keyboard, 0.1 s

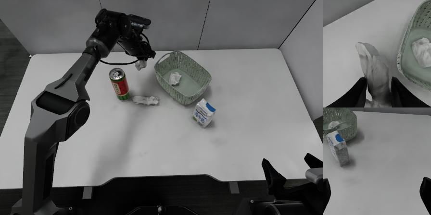R 298 455 98, -8 48 88, 99 -2 10, 99. L -70 526 501, 23 90 36, 88 -3 -48, 25. Camera 678, 0 88 47, 100 0 0

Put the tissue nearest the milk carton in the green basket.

L> d13 r5 s3 i1 e1 l1 x2
